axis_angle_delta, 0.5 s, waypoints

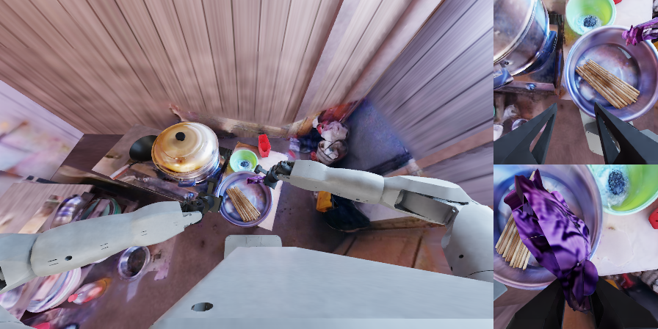R 447 -56 151, 9 24 -97, 89 -45 -3, 30. L 336 216 223, 45 -12 -88, -26 -97 0, 60. Base. Head 0 62. Camera 161 59 905, 47 0 -88, 0 -100 0

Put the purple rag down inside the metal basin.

right position: -4.0 3.4 -0.6; rotation: -0.23 -0.09 -0.97 6.8; gripper: 0.0
left position: 0.0 0.0 0.0; gripper: 6.0
base: 0.0 0.0 0.0
head: 0.0 -0.1
